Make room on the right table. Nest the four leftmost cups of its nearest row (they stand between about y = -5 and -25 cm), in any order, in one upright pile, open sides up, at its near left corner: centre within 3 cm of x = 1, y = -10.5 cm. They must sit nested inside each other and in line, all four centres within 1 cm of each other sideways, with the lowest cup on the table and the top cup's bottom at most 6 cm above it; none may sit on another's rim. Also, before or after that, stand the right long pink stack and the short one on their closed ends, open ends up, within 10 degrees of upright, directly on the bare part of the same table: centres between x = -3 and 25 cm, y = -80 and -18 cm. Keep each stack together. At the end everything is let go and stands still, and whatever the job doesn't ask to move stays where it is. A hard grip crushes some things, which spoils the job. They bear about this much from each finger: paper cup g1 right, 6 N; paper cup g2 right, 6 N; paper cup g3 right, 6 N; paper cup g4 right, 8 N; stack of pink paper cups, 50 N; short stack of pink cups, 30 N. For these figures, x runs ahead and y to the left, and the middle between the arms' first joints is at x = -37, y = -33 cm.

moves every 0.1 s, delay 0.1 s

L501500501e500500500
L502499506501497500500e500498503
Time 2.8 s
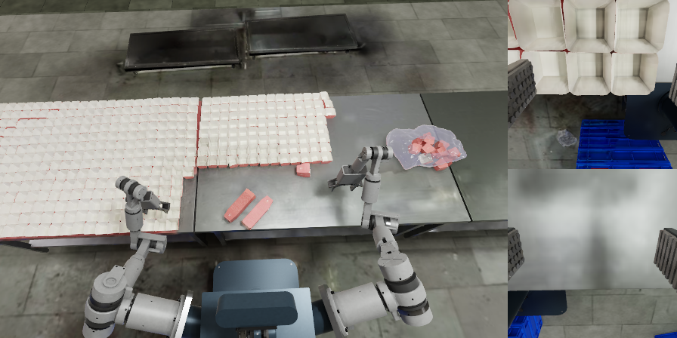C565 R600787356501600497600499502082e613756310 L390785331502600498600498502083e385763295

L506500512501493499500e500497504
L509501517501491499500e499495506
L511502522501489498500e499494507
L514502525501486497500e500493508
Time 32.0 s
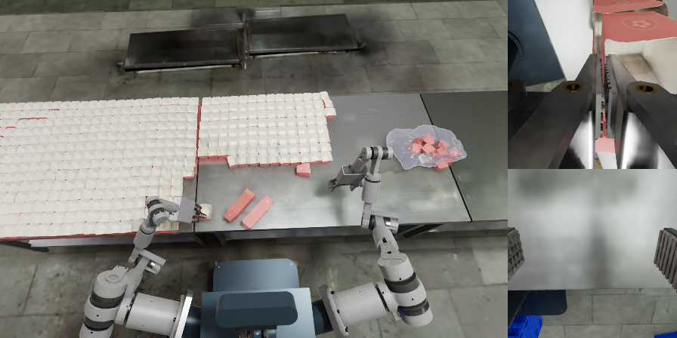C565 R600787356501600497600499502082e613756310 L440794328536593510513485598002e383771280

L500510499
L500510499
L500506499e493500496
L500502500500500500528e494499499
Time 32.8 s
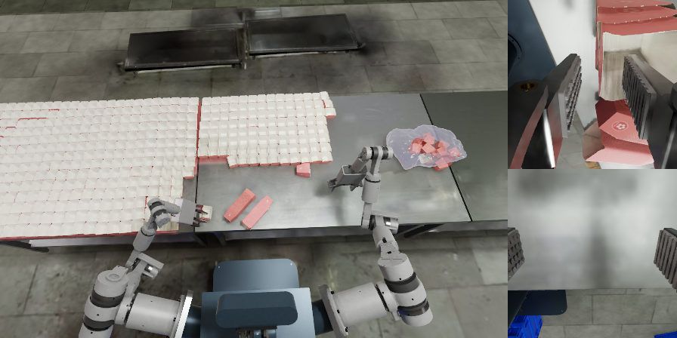C565 R600787356501600497600499502082e613756310 L440798328536593510513485598029e381771277

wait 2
L498495499
L497490498
L496488499
L496488499
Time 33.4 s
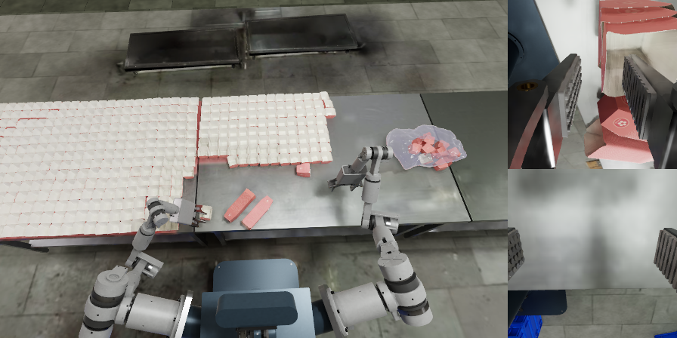C565 R600787356501600497600499502082e613756310 L439796327536593509513485598029e381771278

L496488499
L496488498
L498493499
L500498501
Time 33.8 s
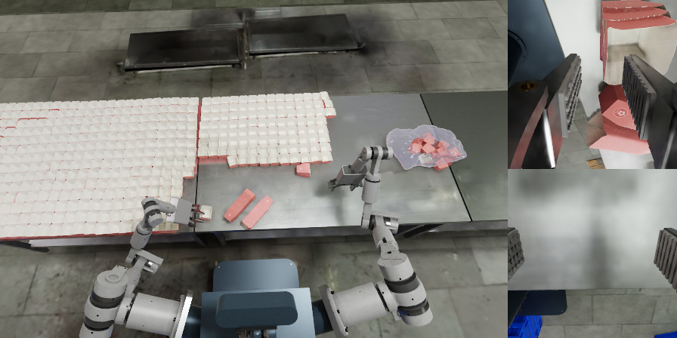C565 R600787356501600497600499502082e613756310 L437791327536593509513485598029e381770281

hold
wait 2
L502500502e501500501
L506501509499498499500e504498506
L512501519499497499500e508496511
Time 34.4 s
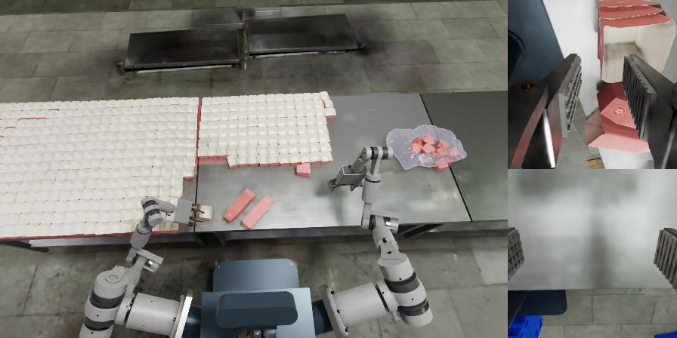C565 R600787356501600497600499502082e613756310 L438791328536593509513485598029e381769282

L518502528499496499500e512494517
L523502536498495498500e515491521
L525503541498495498500e518489524
L528502546499494498500e520486526
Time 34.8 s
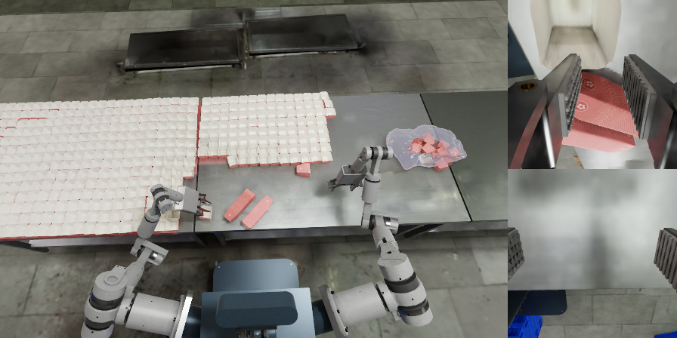C565 R600787356501600497600499502082e613756310 L446792341538592509506488599029e386766289

L529503548499493499500e522484527
L528503550499493499500e525481528
L528502550499493500500e526479528
L526502549499493501500e526477527
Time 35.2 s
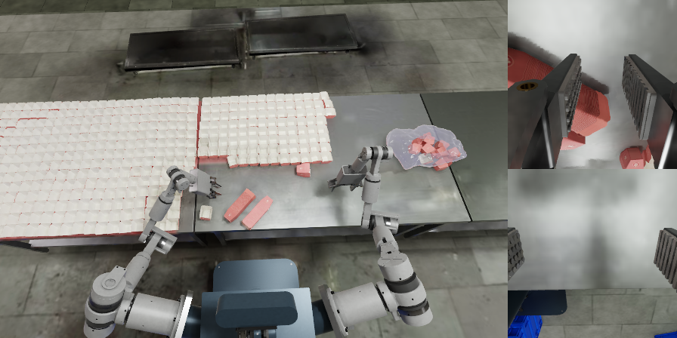C565 R600787356501600497600499502082e613756310 L457794363538592512495489599029e395759301

L524502548500493501500e525476525
L520502544501494501500e523477521
L517501539501494502500e522477519
L514500534501495502500e520478516
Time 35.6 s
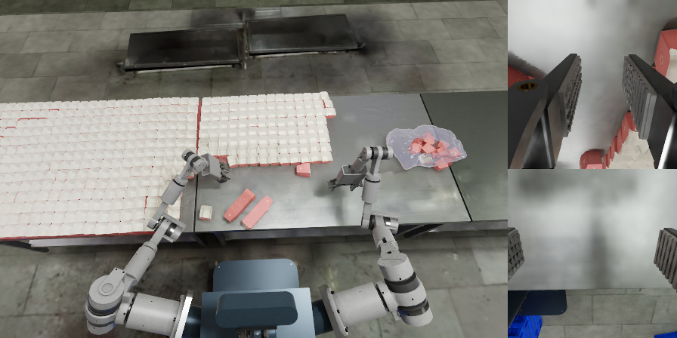C565 R600787356501600497600499502082e613756310 L466796383535592516484489598029e405750311

L511500528501496502500e517481513
L508500522501497502500e514484510
L505499516501498502500e510489507
L503499509e506494503
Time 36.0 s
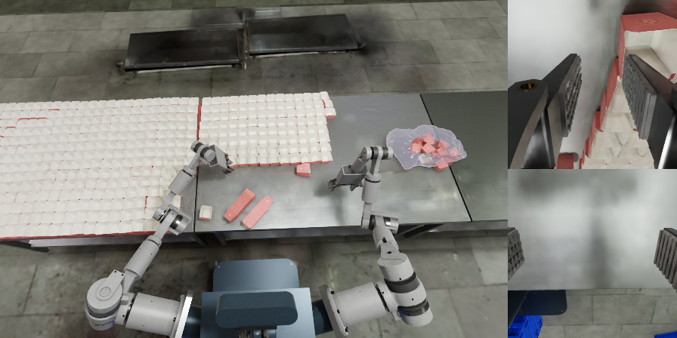C565 R600787356501600497600499502082e613756310 L470796394531593519479487597029e412742316

L501500503e501499501
hold
hold
hold
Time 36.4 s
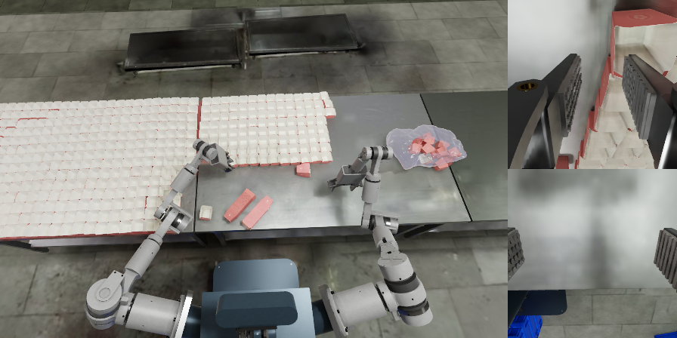C565 R600787356501600497600499502082e613756310 L470796396531593520479487597029e413740317

hold
L501505502500499500500
L502510504500498500500
L502512505500498500500
L502512504500498500500
L503512504
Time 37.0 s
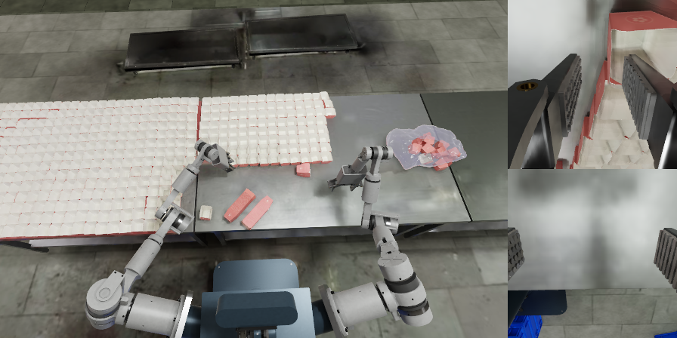C565 R600787356501600497600499502082e613756310 L471800398530593520476487596029e414740317

L503512504e498496503
L501507502e494496503
L499506503
L500508504
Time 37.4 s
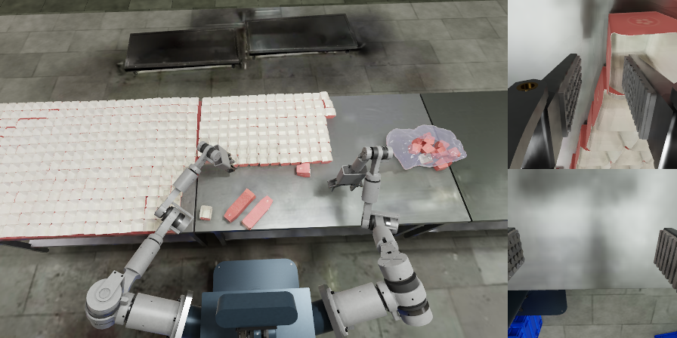C565 R600787356501600497600499502082e613756310 L472804399530593521475487596029e414739318

L501507502
L501503501500500500477
L500500500500500500477
L500500500500500500486
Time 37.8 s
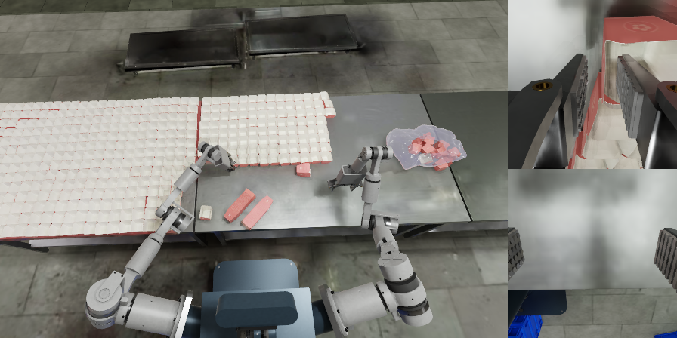C565 R600787356501600497600499502082e613756310 L472807400530593521475486596011e415739318

L500501500500500500505
L500500500500500500506
L500500500500500500505
L500500500500500500505
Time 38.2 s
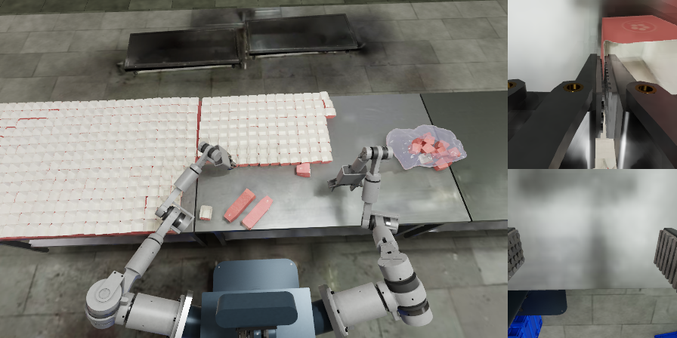C565 R600787356501600497600499502082e613756310 L472806400530593521475486596002e415739318

hold
L500495498
L500491497
L500490496
L499490496e490499502
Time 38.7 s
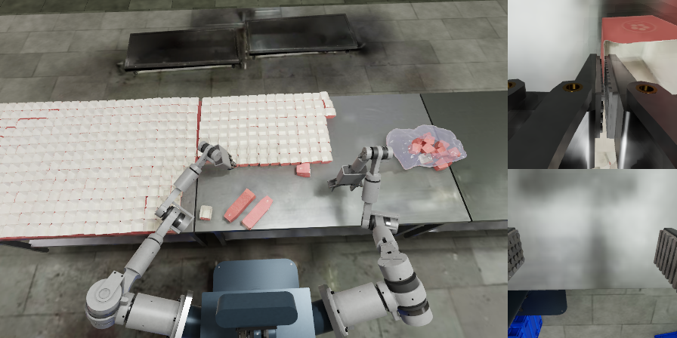C565 R600787356501600497600499502082e613756310 L473804399530593521475487596002e414739318

L500490497e489498503
L498491497
L498491497
L499490496
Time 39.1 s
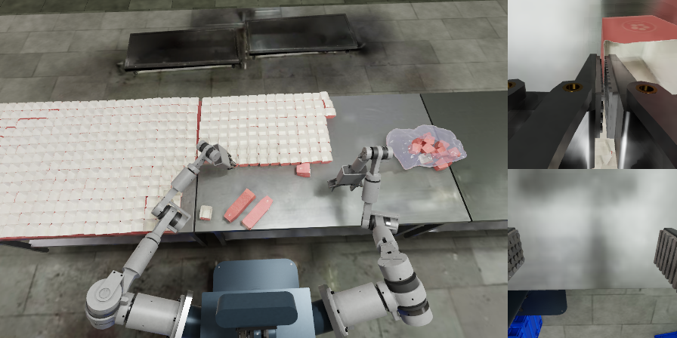C565 R600787356501600497600499502082e613756310 L472800398530593521475486596002e411738319

L500494498
hold
hold
hold
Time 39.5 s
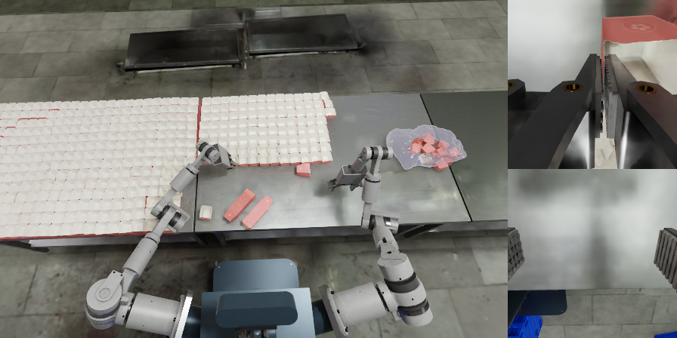C565 R600787356501600497600499502082e613756310 L472798397530593521476486596002e410739319

L500500497e499502499
L500499491499501499500e496506497
L499498482498504498500e492510494
L498497474498505498500e489514492
L495496467498506498500e486518489
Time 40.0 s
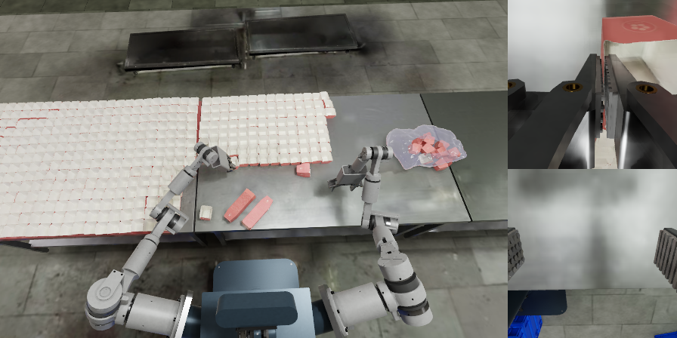C565 R600787356501600497600499502082e613756310 L472797391532593518479488597002e408742317

L491494461498508498500e483521486
L487493457498508498500e482522483
L482492455499508498500e480523481
L476491453500509498500e479523478
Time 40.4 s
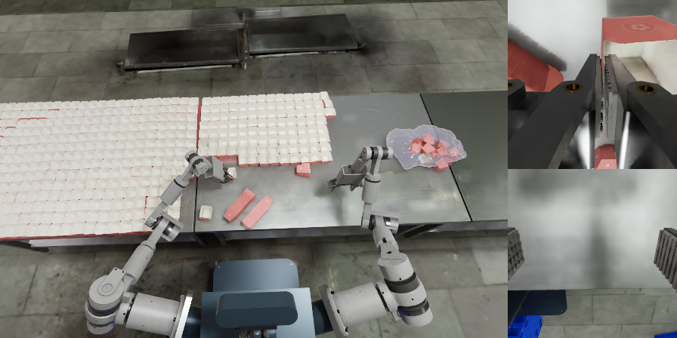C565 R600787356501600497600499502082e613756310 L468793373537592511490492599002e401750310

L471490452500508499500e479523477
L468490454501507500500e480521476
L466492455502507500500e480519475
L466493458503506500500e480517475
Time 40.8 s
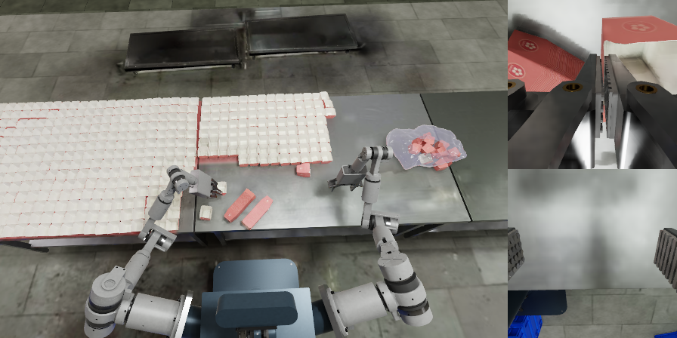C565 R600787356501600497600499502082e613756310 L456789352539592508503490600002e393759300

L466494462503505501500e483515477
L469496467503504502500e486512480
L474497472502503502500e488509483
L481498481502502501500e491506488
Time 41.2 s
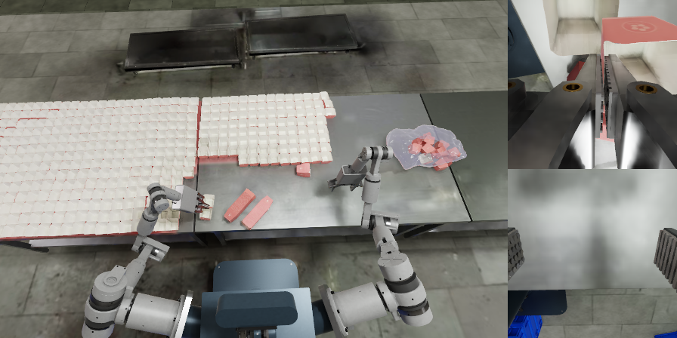C565 R600787356501600497600499502082e613756310 L443786336537592509510486599002e386765291

L489499490e495503493
L496499496e499501498
hold
hold
